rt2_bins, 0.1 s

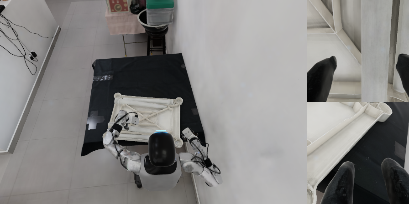R 237 -207 128, 85 15 -51, 40 -81 43, 30. L 325 198 95, 7 -7 -99, -98 18 -8, 64. Camera -186 40 1159, 55 -2 -84, -5 -100 -1

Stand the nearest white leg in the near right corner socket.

0 128 128 128 128 128 128 159 128 129 127 128 129 128 50
